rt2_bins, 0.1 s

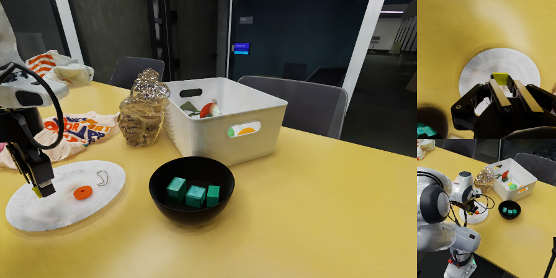R 290 102 59, 0 0 -100, 14 99 0, 32. Camera 170 -333 332, 78 42 -47, 48 -88 1

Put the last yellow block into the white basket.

0 128 128 128 128 128 128 255
